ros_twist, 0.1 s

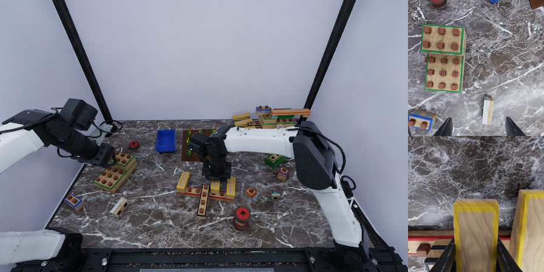R 269 -38 55, 18 -3 -98, -17 -99 0, 31. L 239 331 201, 39 -11 -91, -26 -97 0, 51. Camera -179 3 660, 76 1 -65, 0 -100 -1

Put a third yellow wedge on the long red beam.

right_twist: {linear: {x: 0.002, y: -0.004, z: 0.003}, angular: {x: 0.00, y: 0.00, z: 0.00}}
right_gripper: {position: 0.000}
left_twist: {linear: {x: 0.000, y: 0.000, z: 0.000}, angular: {x: 0.00, y: 0.00, z: 0.00}}
left_gripper: {position: 0.051}
